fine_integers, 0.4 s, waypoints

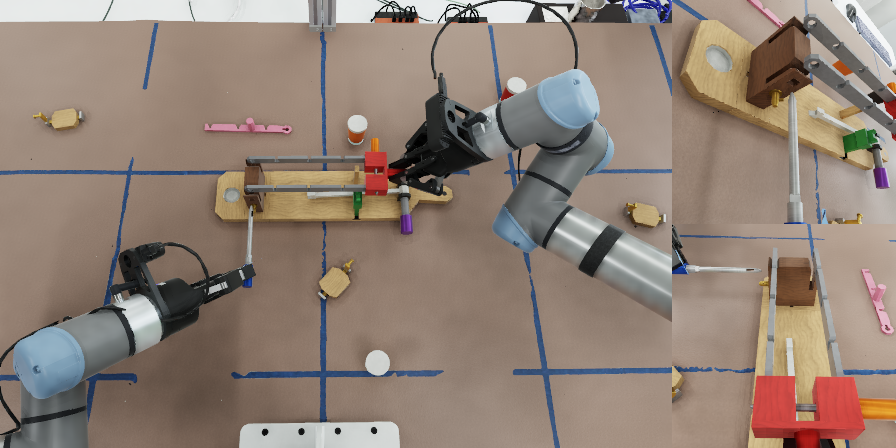R 536 -139 109, 4 65 -76, 100 -3 3, 18. L 359 133 85, 50 -62 -61, 0 -70 71, 16. Camera 173 -11 813, 35 -2 -94, -2 -100 2
53624,-13912,10889,-18327,-18077,-7155,1849,35897,13316,8496,22828,2564,6127,1596

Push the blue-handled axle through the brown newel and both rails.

53607,-13809,9981,-18319,-18073,-7160,0,35890,13315,8488,22829,2562,6124,25
